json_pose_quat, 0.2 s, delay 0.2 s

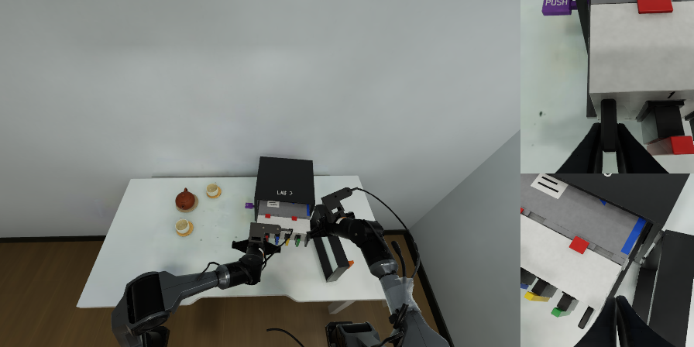R 309 -248 252, 54 23 -81, 40 -92 0, 0. L 304 -42 144, 70 -9 -70, -13 -99 0, 8. Camera -51 -34 945, 64 -2 -77, -3 -100 1
{"right": {"position": [0.309, -0.248, 0.252], "rotation": [0.063, -0.931, -0.194, -0.303], "gripper": 0.000}, "left": {"position": [0.304, -0.042, 0.144], "rotation": [0.024, 0.921, -0.060, 0.384], "gripper": 0.008}}

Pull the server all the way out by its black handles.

{"right": {"rotation": [0.063, -0.931, -0.193, -0.303], "gripper": 0.001}, "left": {"position": [0.241, -0.034, 0.143], "rotation": [0.025, 0.923, -0.060, 0.379], "gripper": 0.000}}
